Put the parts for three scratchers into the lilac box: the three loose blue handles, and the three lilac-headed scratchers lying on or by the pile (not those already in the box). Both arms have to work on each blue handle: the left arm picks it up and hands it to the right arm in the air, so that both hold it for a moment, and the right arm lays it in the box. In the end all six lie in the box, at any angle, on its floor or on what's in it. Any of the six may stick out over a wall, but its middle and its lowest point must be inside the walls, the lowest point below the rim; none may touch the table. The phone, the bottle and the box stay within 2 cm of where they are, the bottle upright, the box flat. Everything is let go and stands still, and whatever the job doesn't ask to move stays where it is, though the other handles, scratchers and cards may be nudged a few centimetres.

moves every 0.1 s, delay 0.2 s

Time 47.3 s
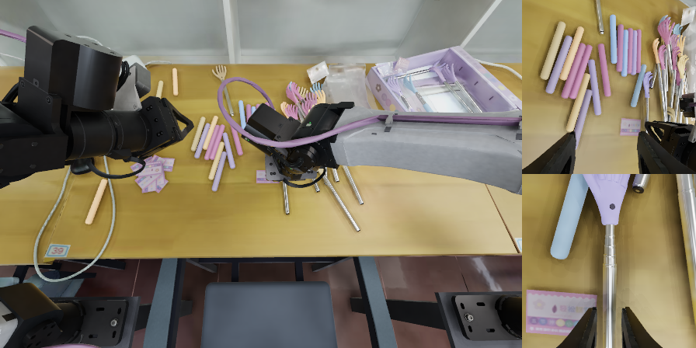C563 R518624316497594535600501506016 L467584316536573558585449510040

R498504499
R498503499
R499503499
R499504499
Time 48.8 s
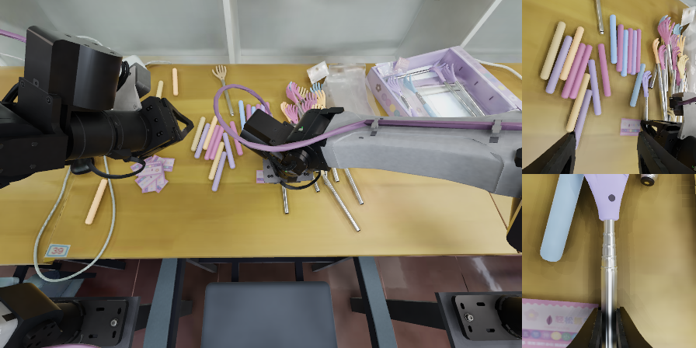C563 R517626316498594534600500506009 L467584316536573558585449510040

R501502498
R501502498
R501502498
R501502498
R501502498
R501502498
R501502498
R501502499
R501502499
R501488498501499502492
R501474498502499505492
R504455501505500508492
R506435504507500511492
R514423513509499514492
R520415523511498515492
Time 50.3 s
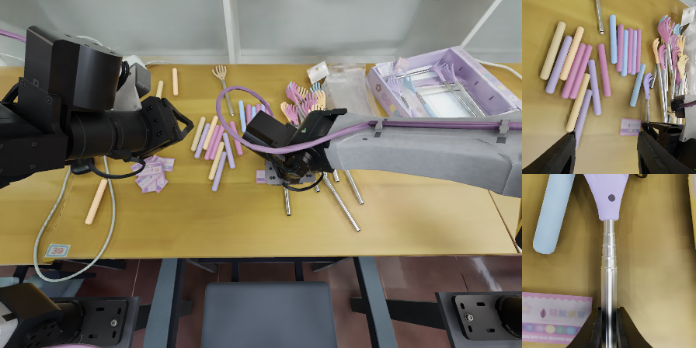C563 R519626314498594534600500506009 L467584316536573558585449510040

R539428534511497512492
R555445546511496509492
R570462551510495505492
R574469552511493503492
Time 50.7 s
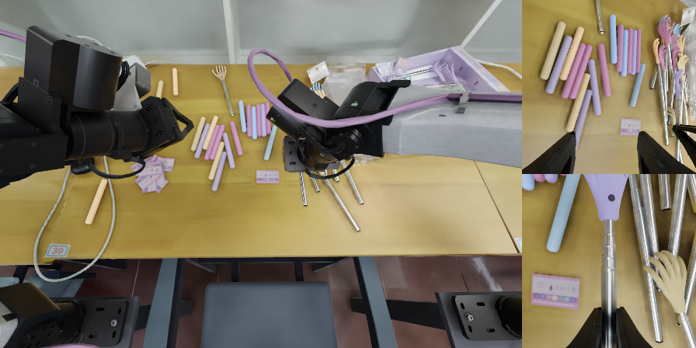C563 R527610317491592537599507508009 L467584316536573558585449510040

R571468552512490502492
R568465552513489503492
R568463553514488503492 L518513506499506509500
R570464553514487502492 L535525511498513517500
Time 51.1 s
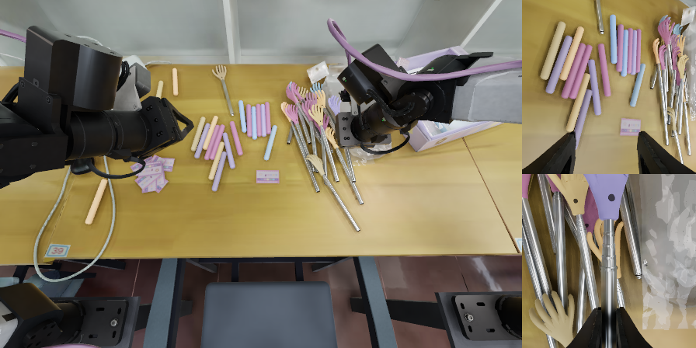C563 R555610330493593536600504508009 L467584316536573558585449510040

R572465552515487500492 L553539519498519526486
R572466551515486499492 L558545522498523531486
R572466550515486499492 L559545524500521530492
R573466551515486498492 L559542525500520529500
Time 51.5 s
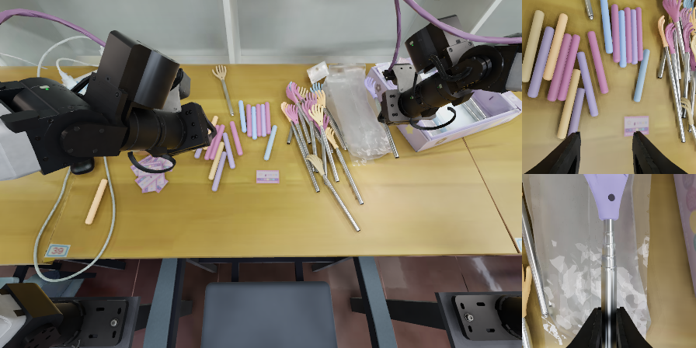C563 R580609345492592538599503513009 L479593320532580550593463499030

R573467555515486497492 L554537523501515523500
R573471555514486496492 L548533520500510518500
R574475552512487496492 L531525513500505513500
R575475548511487495492 L521519508500502509500
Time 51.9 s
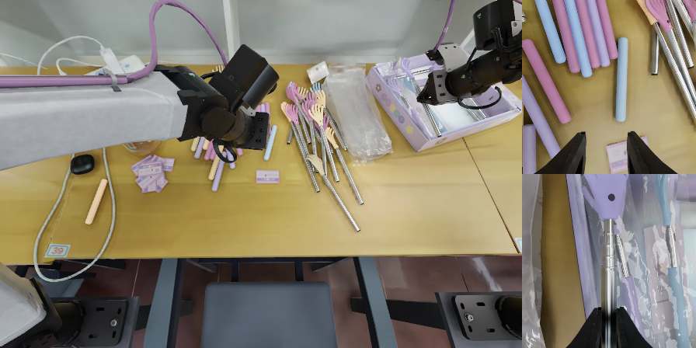C563 R606606358491590543598500519009 L501606328522587545597485480026

R569481542509488496492 L507513502499501507500
R561487537508488496492 L501510500499500506500
R543502526504489498492 L498509499499500505500
R529514518500491499492 L498509499499500505500
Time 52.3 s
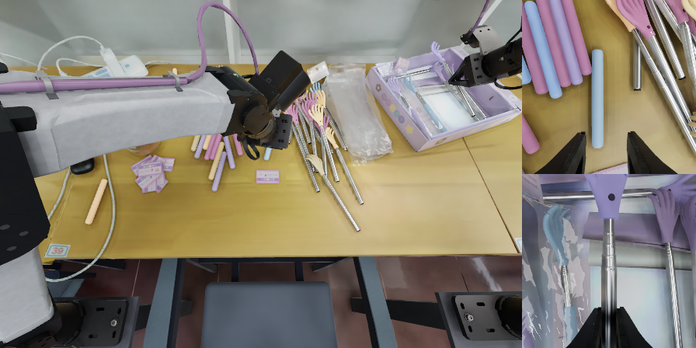C563 R631606373491588546597497525009 L509610332519587545597491477026

R515522510498493501492 L498510498499500504500
R508525506498495501492 L498509498499500504500
R505516506500496501492 L499508498499500504500
R505507508502497501492 L499505499
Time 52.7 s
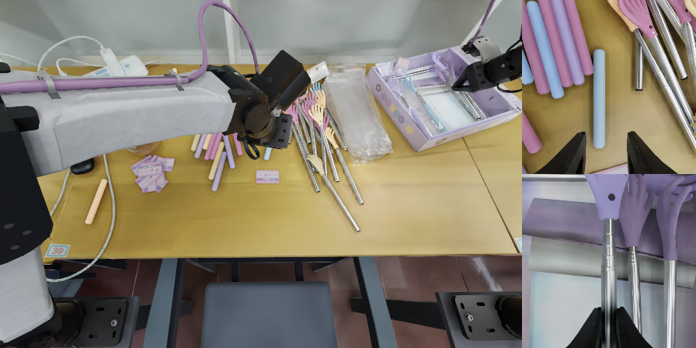C563 R640619377488591540595499530009 L509610332518588544597492477026

R507499508 L500502499
R507497508503498499492
R507496508504498499492
R507496507504499499492
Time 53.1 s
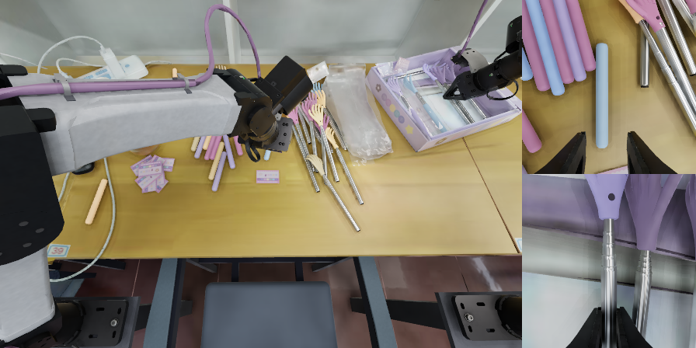C563 R639624377486592536595502532009 L509612331515589544597495477026

R507496507504499499492
R507496507504499499492
R507496507504499499514
R508496506504499499508
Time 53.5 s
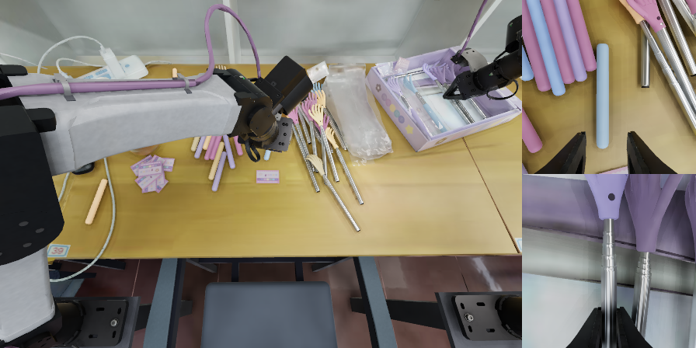C563 R639624377486592535595502532009 L509612331515589544597495477026

R506496507504499499505
R505490506504499499500
R504490504503500500500
R503491503
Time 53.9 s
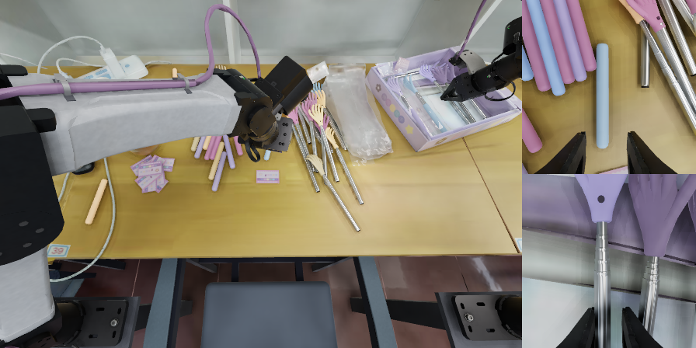C563 R639626378486592536594501534017 L509612331515589544597495477026

R503491503
R503491503
R502492503
R500493502
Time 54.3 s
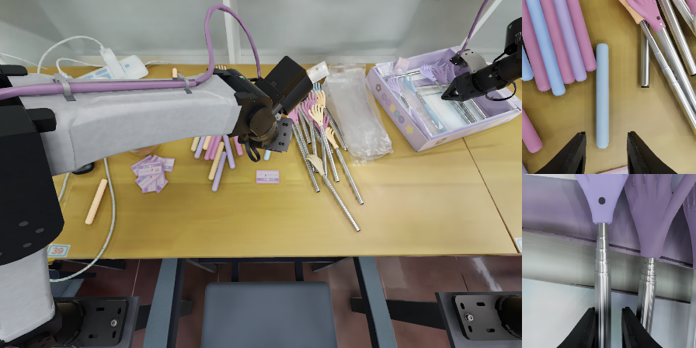C563 R640626378485592537594501534016 L509612331515589544597495477026

R499495501
R499496500
R499496500
R499496500
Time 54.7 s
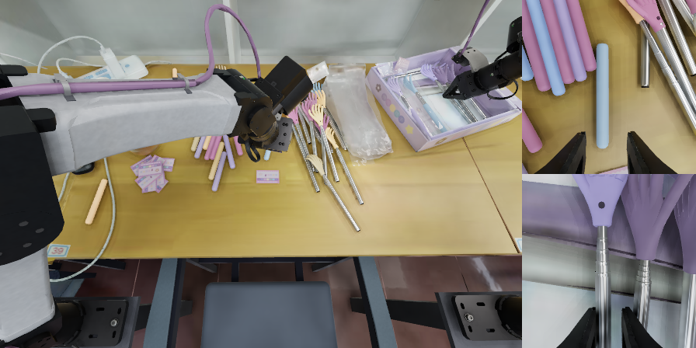C563 R641625379486592538594501534016 L509612331515589544597495477026

R499496500
R499496500
R499496500
R499497500
R499496500
R499496500
R499497500
R500484500503500499500 L500510501499500501500
R500472499505500499500 L499521501498500503500
R500459499508500498500 L499531501496500504500
R500454499509500498500 L498542500494500506500
R500460499508500498500 L498542500494500506500
R500468499506500498500 L499534501495500505500
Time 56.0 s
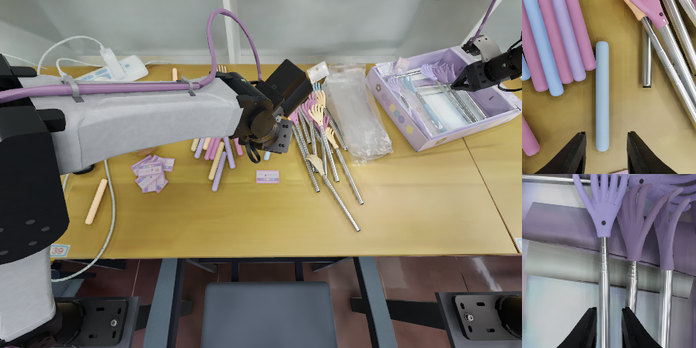C563 R641614379487589544594497533016 L509616331514589543597496477026

R499483498503500499500 L502519503498500502500
R499493497501500500500 L503510505
R499503497 L503506505
R499507496 L503506505
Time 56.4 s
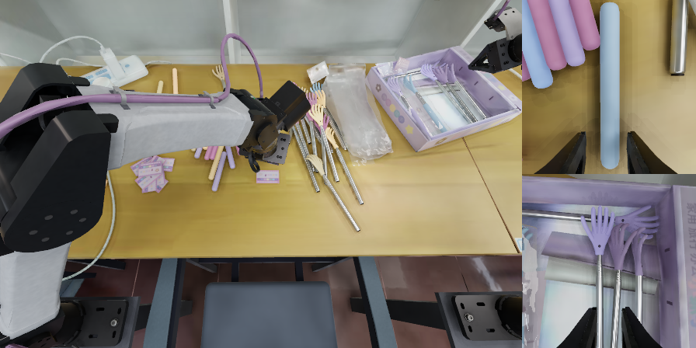C563 R641600380489585552594492533016 L507625330509592538597500477026

R499508496 L502506504
R499508496 L502506503
R499508497 L502506503
R499508497 L501506503
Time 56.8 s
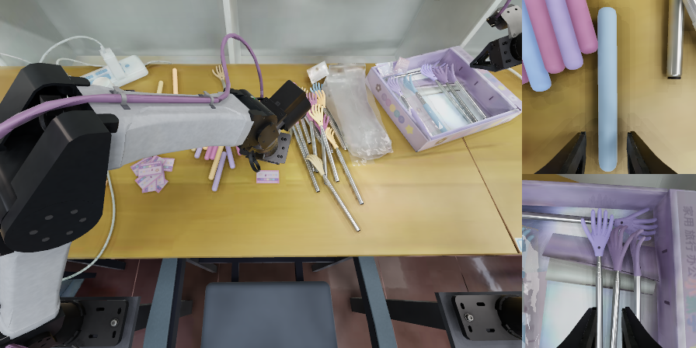C563 R641599380489584552594492533016 L508625330509592539597500477026

R499507497 L501506503499500501474
R499506498 L500504502499500501474
R500503499 L500502501499500501490
L499502498499500501490
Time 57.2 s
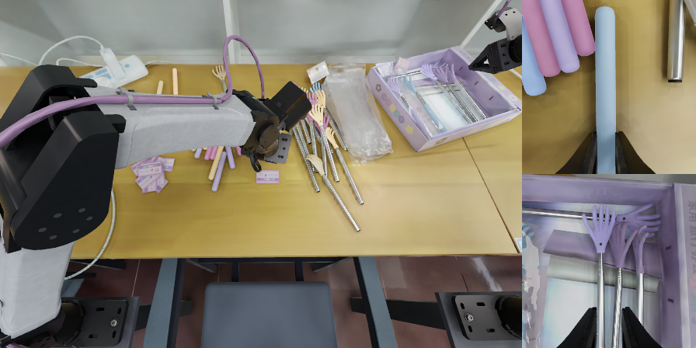C563 R641601379489585551594492533016 L508626331509592539597500477011

L498502498499500501490
L498502498
L498502498
L498502498
L498501499
L499501499
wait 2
R478497495498501504500 L499487499501500498490
R455494489496502509500 L499474499503499496490
R434492480493503515520 L501457501504498491490
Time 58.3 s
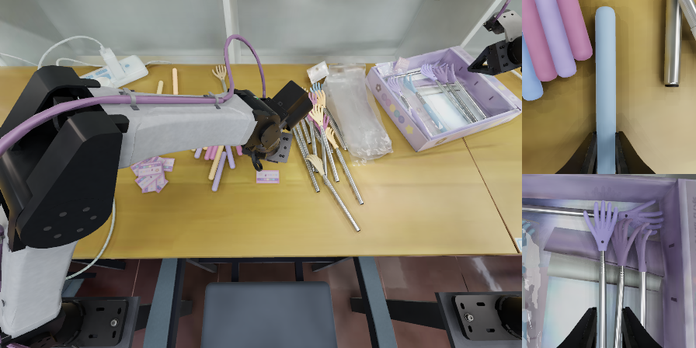C563 R640601379489585551594493533016 L509626331509592539597500477011

R416489476491503519520 L504440502505497486490
R411490472489505521511 L517429507505494477490
R414493470487507522500 L526427510504492470490
R416495468485508522500 L535438512499488463490
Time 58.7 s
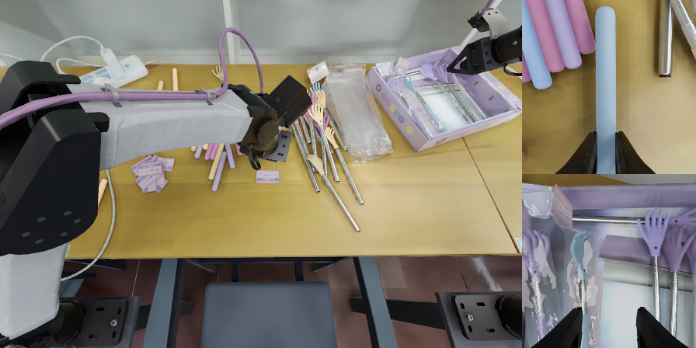C563 R622598374479585547595506532036 L509620330513591538597496477011

R417496468485509522500 L544445515496487458490
R417495468485509522500 L547449516495486457490
R417493468485509523500 L548447516496487458490
R418491472487509523500 L540451514498490465490
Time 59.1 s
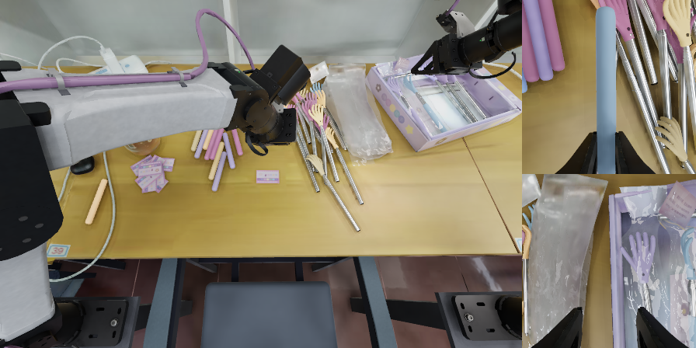C563 R595595366463584539592528526036 L516609332533587537594469489011

R418489473487509522500 L533455513499492471490
R417489474487509522500 L523462511501495479490
R417488475487509522500 L516467511503497484490
R425489478488508521500 L511471510504498489490
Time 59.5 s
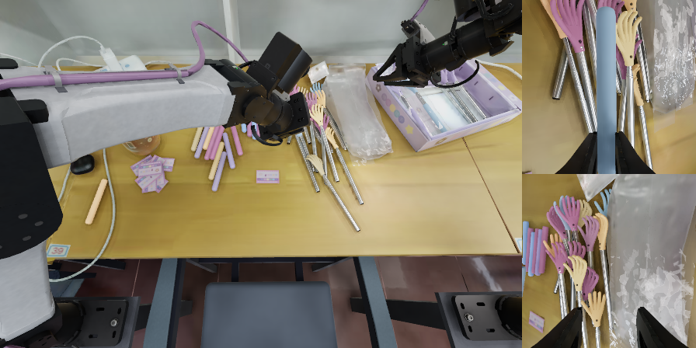C563 R568592356448579531585550516036 L525603334550578536584445501011

R433490481490508519500 L508474509504498491490
R451491488492507515500 L507475509504498492490
R464492492494506511500 L507475509505499492490
R480494498497505507500 L506476508505499493490
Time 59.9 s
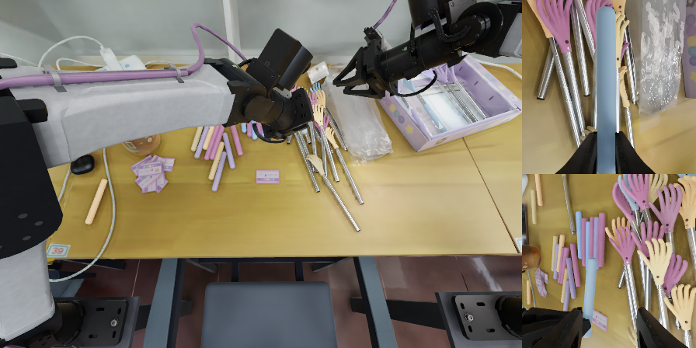C563 R544590348435572526575566505036 L527602334554576536581441504011

R490497500498504504500 L504479506504500495490
R495500500 L503482503503500496490
R496501499 L502485501502500497490
R496502498 L500490500
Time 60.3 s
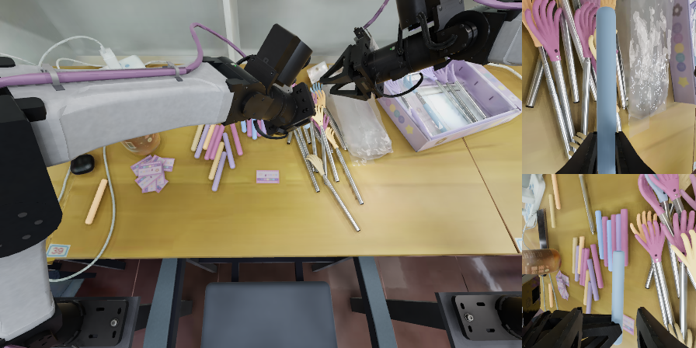C563 R538588348431568527570572499036 L528599336557573539578437503011

R496502498 L500496499
R497502498 L499502499
R498502498 L499505499
L499505499
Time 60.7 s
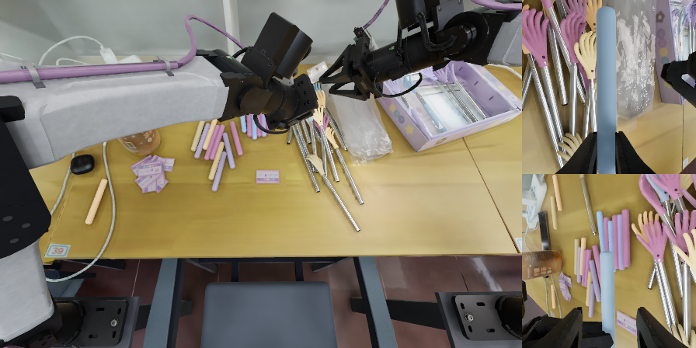C563 R537588348431567527569572498036 L529595337559570540576435502011

L499505499
L499505499
L499505499
L499505499
